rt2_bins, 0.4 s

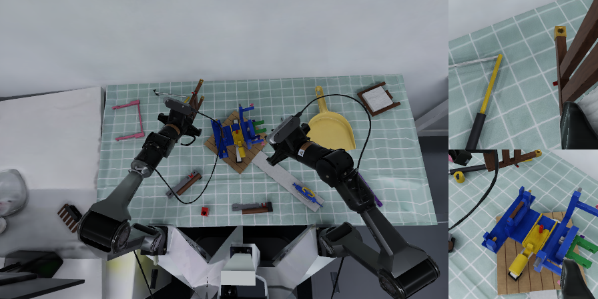R 275 -96 307, 55 53 -64, 70 -71 1, 22. L 391 173 195, 69 -19 -70, -37 -92 -11, 15. Camera 0 -11 1062, 30 6 -95, 1 -100 -6

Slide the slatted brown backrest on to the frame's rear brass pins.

0 128 128 128 128 128 128 197 122 135 125 170 114 89 255
